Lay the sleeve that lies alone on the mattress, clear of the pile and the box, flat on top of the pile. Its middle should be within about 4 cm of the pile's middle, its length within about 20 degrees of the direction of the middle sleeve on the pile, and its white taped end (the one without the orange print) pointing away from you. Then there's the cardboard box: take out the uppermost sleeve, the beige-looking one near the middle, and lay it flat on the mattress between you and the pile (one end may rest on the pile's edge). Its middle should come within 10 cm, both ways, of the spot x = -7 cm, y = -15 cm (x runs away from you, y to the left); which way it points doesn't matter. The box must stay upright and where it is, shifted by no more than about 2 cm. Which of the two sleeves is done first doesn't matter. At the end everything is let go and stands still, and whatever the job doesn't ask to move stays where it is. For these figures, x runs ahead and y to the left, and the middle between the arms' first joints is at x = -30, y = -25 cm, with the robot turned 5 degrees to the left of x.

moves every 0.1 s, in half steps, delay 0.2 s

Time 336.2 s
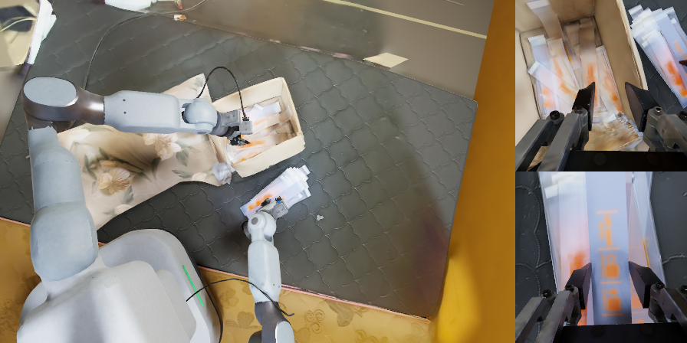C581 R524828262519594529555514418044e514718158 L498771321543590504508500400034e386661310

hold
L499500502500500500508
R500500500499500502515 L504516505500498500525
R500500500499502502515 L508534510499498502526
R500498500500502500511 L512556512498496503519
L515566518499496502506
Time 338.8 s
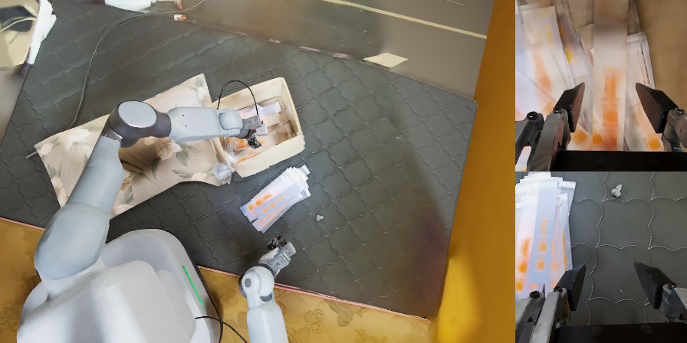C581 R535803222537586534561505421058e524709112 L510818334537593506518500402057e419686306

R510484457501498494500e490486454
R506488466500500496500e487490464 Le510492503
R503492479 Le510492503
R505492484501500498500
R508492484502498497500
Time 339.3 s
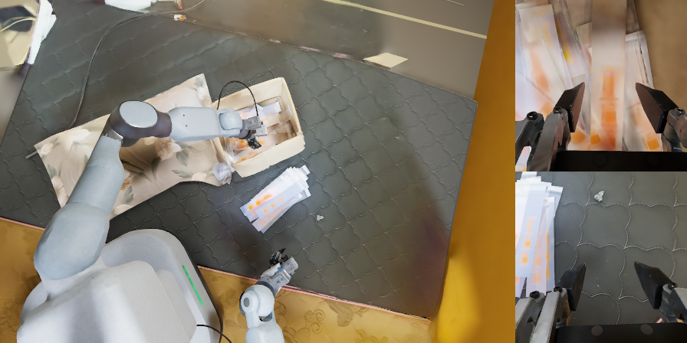C581 R538799211541584535563502422058e523704101 L509818333537593506518499402057e420686307

R504494481
R501496482499500497500
R504494486
R502494485
R505494484501500498500
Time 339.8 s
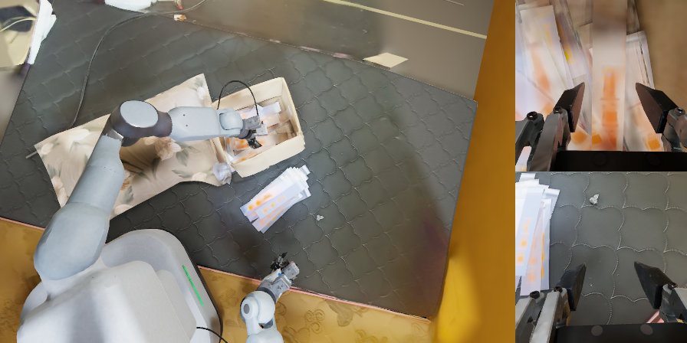C581 R539798207543583536564501423058e523701097 L510818334537593506518499402057e420685307

R502496492
R499500495
hold
hold
hold
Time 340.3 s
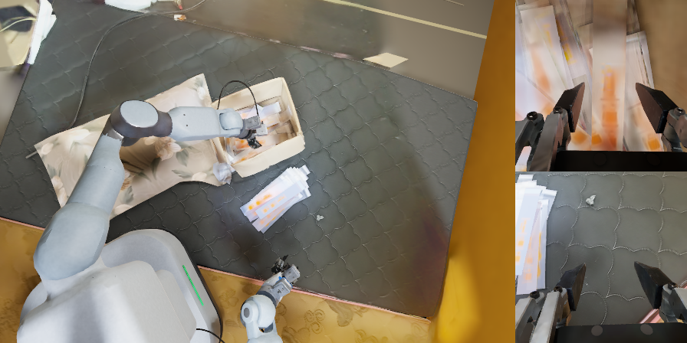C581 R540797205544582537564501423058e523700095 L510818334537593506518499402057e421685307

hold
L504514500
L509526501
L507530500499502502500
L498518503
L495512509
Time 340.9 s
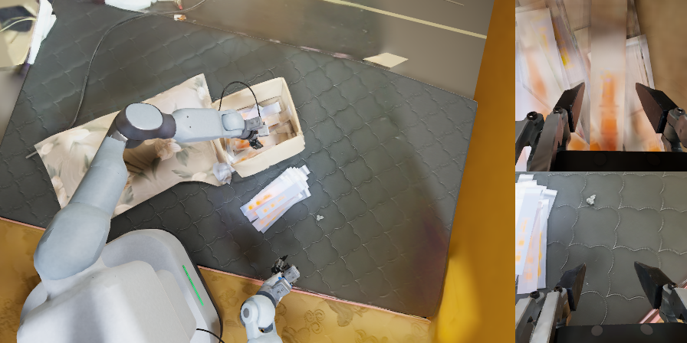C581 R540797205544582537564501423058e523700095 L512821333537593506517499402057e423687305

L495514504
L498518499
L498516499
L497512501
L495512501
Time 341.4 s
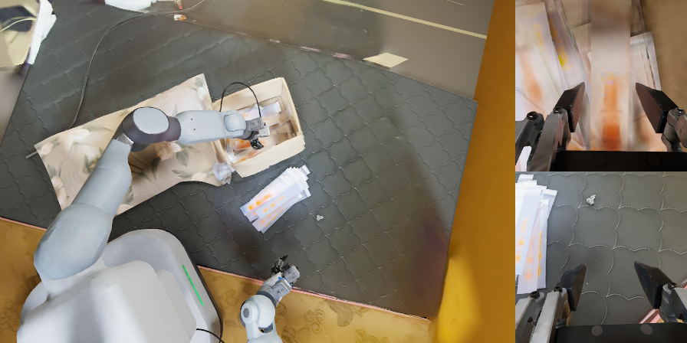C581 R540797205544582537564501423058e523700095 L512824334537593506517499402057e426690304

L496510500
L495508497
L496508500
L497508498
L497506498500502500495
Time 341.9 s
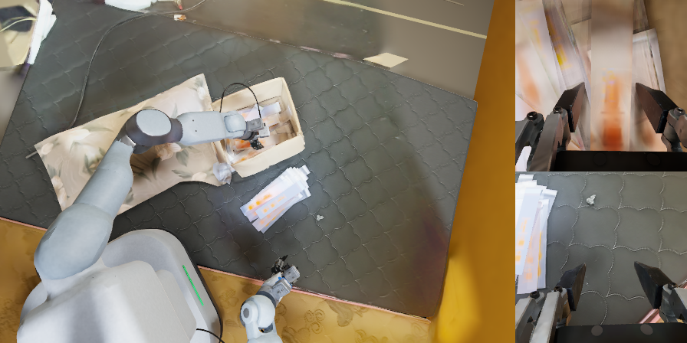C581 R540797205544582537564501423058e523700095 L512826334537593506517499402057e427691303

L497504498500502500495
L497504498500500500495
L495504497499500502495
L496504495499500502495
L496504495499500502495
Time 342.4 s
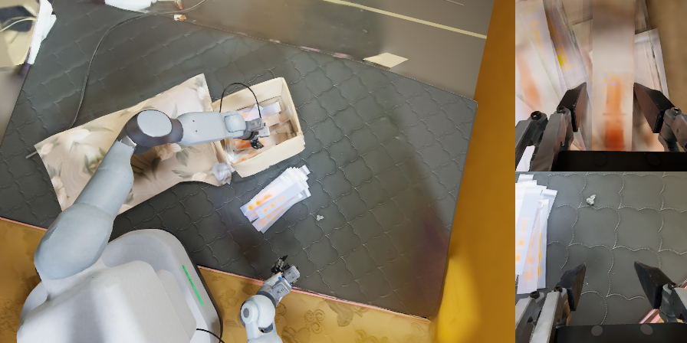C581 R540797205544582537564501423058e523700095 L512827335537593506517500401053e427691303

L496504495500500500495
L499502495500500500495
L499502495499502502495
L497502493499502502495
L499504495499500502495
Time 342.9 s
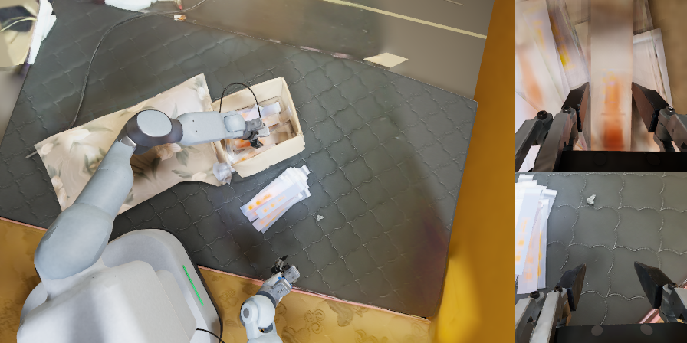C581 R540797205544582537564501423058e523700095 L512827335537593507517500402047e427691303

L499504495500500500495
L499502495500500500495
L500502493498500499495
L499502495497500501508
L499502495
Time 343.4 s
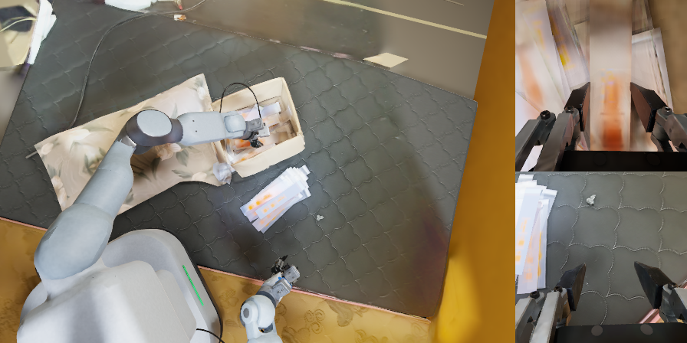C581 R540797205544582537564501423058e523700095 L512827335537593507517501401044e427691303

L499504495
L499504495
L499502495
L499502495
L499502495
L499502495
L499502495
L499502495
L499502495
L499504495
L499504495
L498494496
L496486495
L494474499
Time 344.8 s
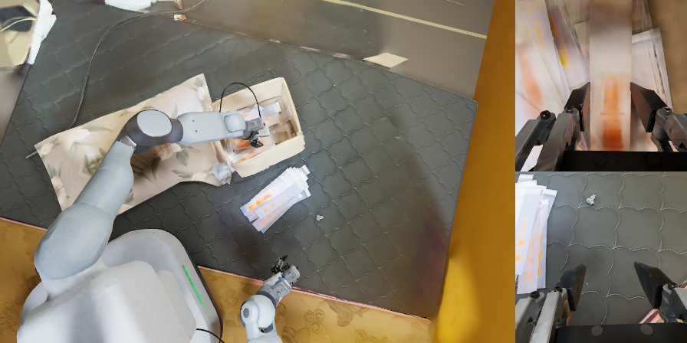C581 R540797205544582537564501423058e523700095 L512827335537593506517500401044e427691303

L497460510
L500450516
L500446512
L504464509
L508482507
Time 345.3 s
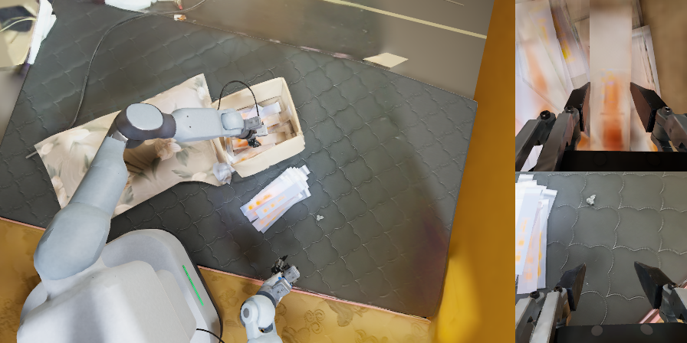C581 R540797205544582537564501423058e523700095 L509820334536593505517499401044e423687306

L507492504
L505492508
L504492509
L505492508
L505494508
L501496505
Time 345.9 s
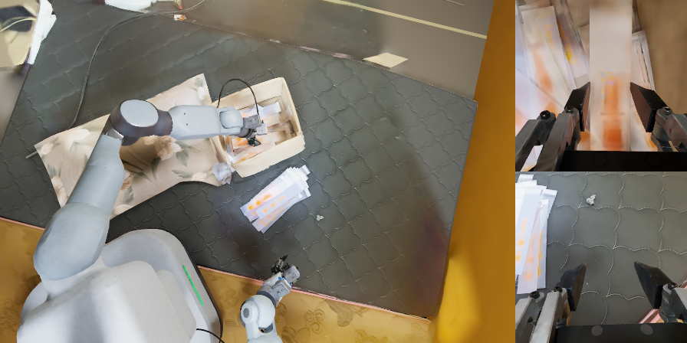C581 R540797205544582537564501423058e523700095 L509817334536593505517499401044e421685307

L500498504
L500498504
hold
hold
hold
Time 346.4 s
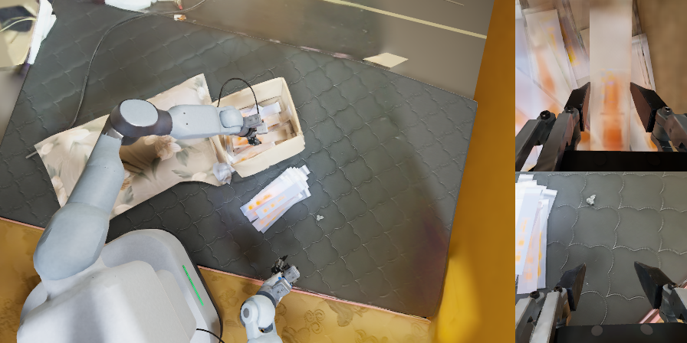C581 R540797205544582537564501423058e523700095 L510817335536593505517499401044e420684307

hold
L498478503
L494454506
L496428507
L497414501
L498408499
L498406499
L497408493
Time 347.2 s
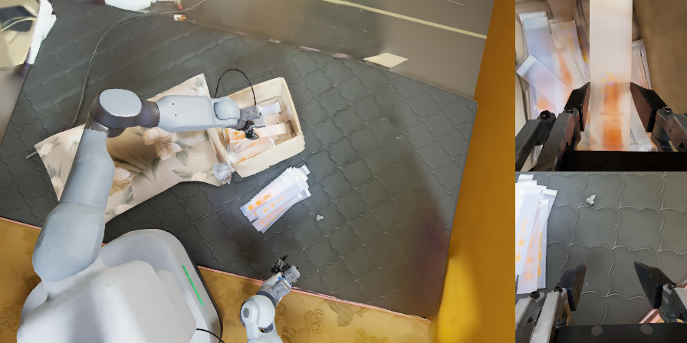C581 R540797205544582537564501423058e523700095 L507802338536593506518500402044e412675311

L497406493
L492412474501504498500
L490418459
L489444433498512499500
L491466422498518499500
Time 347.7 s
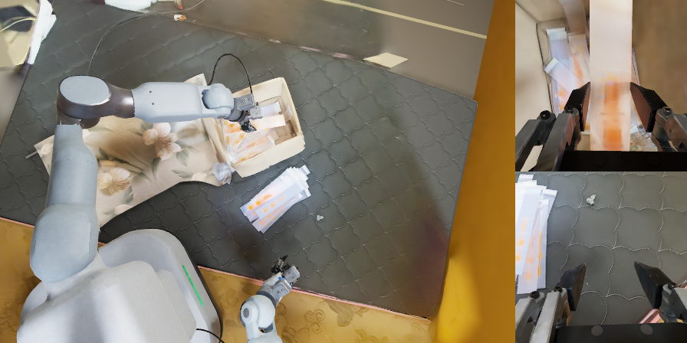C581 R540797205544582537564501423058e523700095 L504779337536593507518501402044e400664313

L486480426500518500500e478474498
L483490427500516500500e482476499
L484498422500516500500
L483502420500514500500
L482502421500514500500
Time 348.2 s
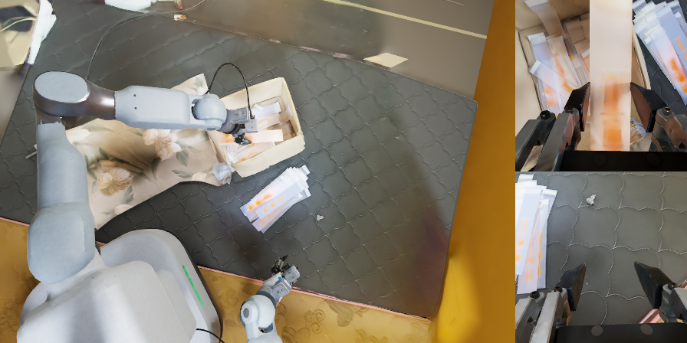C581 R540797205544582537564501423058e523700095 L500771321537593502505500400044e393658312

L480504420497514501500
L482504421499514502500
L481504423499514502500
L480506418499516502500
L478508424500514500500
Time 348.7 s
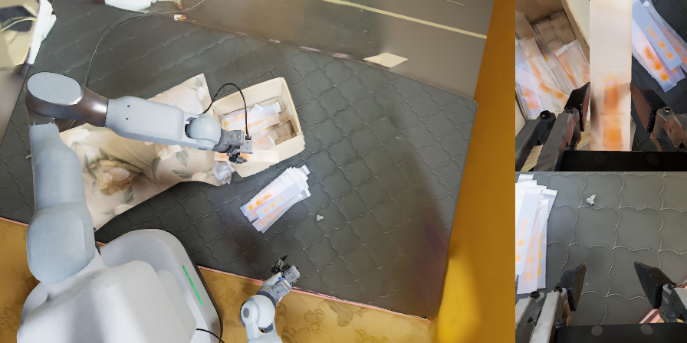C581 R540797205544582537564501423058e523700095 L497771303537593498494500400044e389658311

L480510420498514499500
L479514422499516502500e510494503
L481516423499516502500e516496505
L485518423500516500500
L483524424500516500500
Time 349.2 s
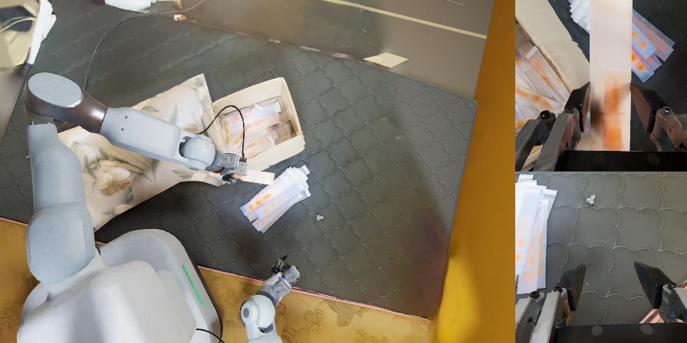C581 R540797205544582537564501423058e523700095 L492773285537593494482500402044e389658311

L481528423497516501500
L481532428497512501500
L481536430499508502500
L481538428499508502500
L481542430499508502500
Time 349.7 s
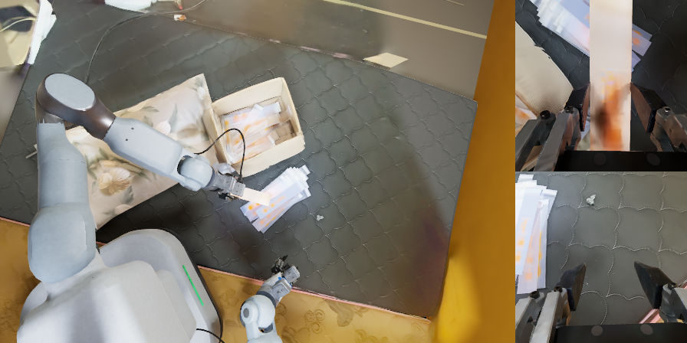C581 R540797205544582537564501423058e523700095 L489779269537593490472501404044e394660312

L481548435499506502500e549524504
L482550438497506501500e550524502
L481554446498508503500
L483560455501506503500
L486558454500506500500
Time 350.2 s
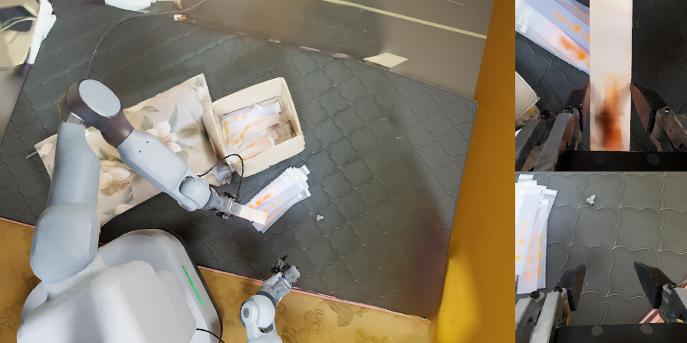C581 R540797205544582537564501423058e523700095 L486790254536593488467500406044e404667312

L481560454499506502500
L483562455501506503500
L485562456501506503500
L485562456499508502500
L485562458500508500500
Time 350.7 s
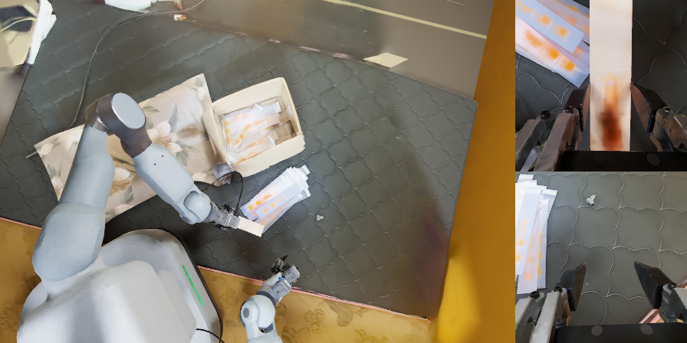C581 R540797205544582537564501423058e523700095 L483805243535593486463500407044e414678310

L484562460500506500500
L484558465
L488552474
L492544479502504501500
L492536481e501532482
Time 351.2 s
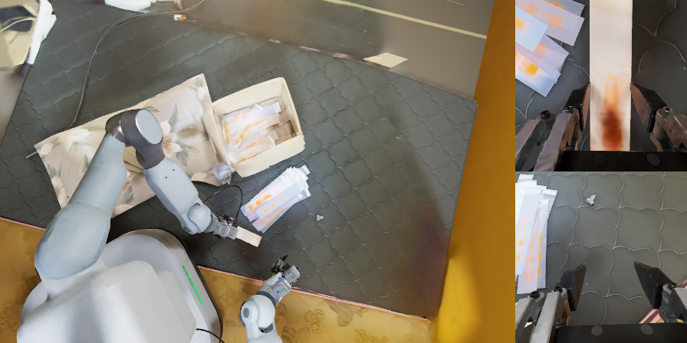C581 R540797205544582537564501423058e523700095 L481819233534593484459500409044e421689305

L494526487e497524486
L495522490
L499518490
L499516490
L499516490
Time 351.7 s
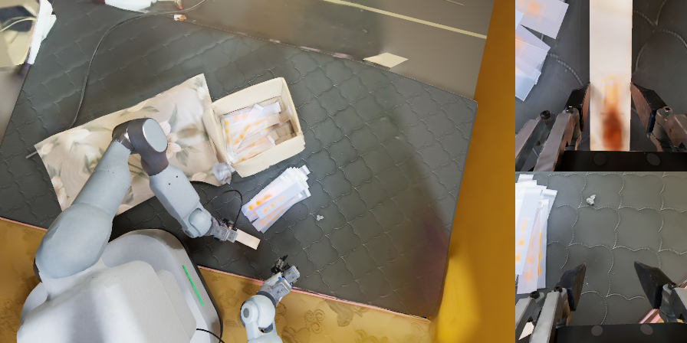C581 R540797205544582537564501423058e523700095 L480827231534593485458501409044e423695301

L499514490
L498514492
L498512492
L500506493
L500502493
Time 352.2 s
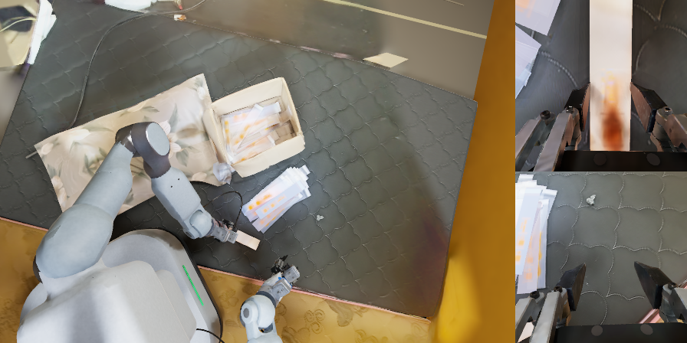C581 R540797205544582537564501423058e523700095 L480830230534593485458501409044e424697300

L500500493
L499500495
L499500495
L499500495
L500500496
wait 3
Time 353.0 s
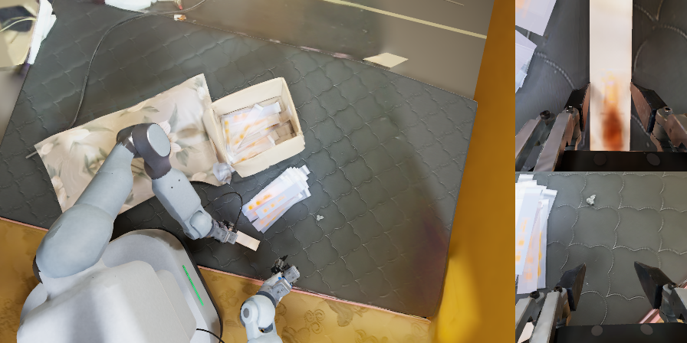C581 R540797205544582537564501423058e523700095 L480830229534593485458500409044e424698299

L500500500500500500514
L500500500500500500514
L500500500500500500510
hold
hold
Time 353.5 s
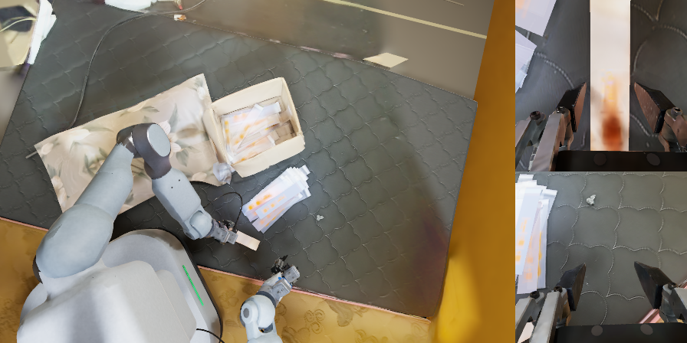C581 R540797205544582537564501423058e523700095 L480830229534593485458500409057e424697300

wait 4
L493486503
L487470506
L479448511
L477434512
L473424510
